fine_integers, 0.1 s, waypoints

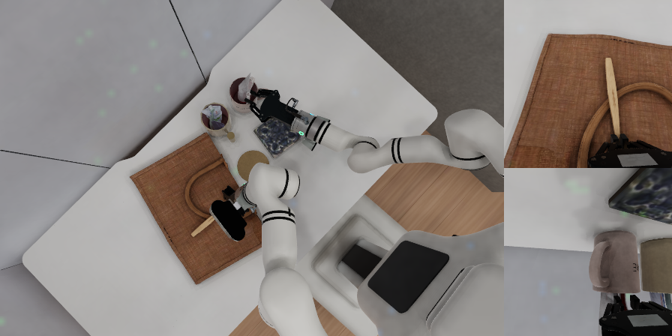R 538 -93 112, 95 23 -22, -24 97 -6, 19. L 384 158 43, 12 35 -93, 99 -12 8, 7. Camera 369 82 916, 5 -5 -100, -73 -69 0
53810,-9299,11186,-2665,17790,1209,1931,38421,15831,4344,-21701,-19471,-4949,678

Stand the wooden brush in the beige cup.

51867,-10117,12546,-2527,17826,1251,1850,38776,15354,6603,-21469,-20525,-4565,0
